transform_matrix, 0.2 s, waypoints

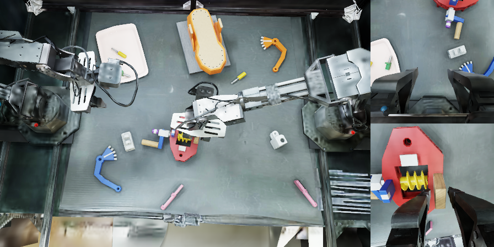R -75 -16 70, -1 -2 -100, -17 -98 2, 24. L 3 241 200, 0 -32 -95, -100 1 0, 45. Camera -284 22 937, 28 0 -96, 2 -100 1
right matrix: 0.985 -0.172 -0.009 -0.075 -0.173 -0.985 -0.016 -0.016 -0.006 0.017 -1.000 0.070; gripper: 0.024
left matrix: -0.009 -1.000 0.002 0.003 -0.946 0.008 -0.324 0.241 0.324 -0.005 -0.946 0.200; gripper: 0.045

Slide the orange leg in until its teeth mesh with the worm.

right matrix: 0.987 -0.163 -0.009 -0.076 -0.163 -0.987 -0.012 -0.016 -0.007 0.013 -1.000 0.074; gripper: 0.025
left matrix: -0.006 -1.000 0.002 0.003 -0.946 0.005 -0.325 0.241 0.325 -0.004 -0.946 0.200
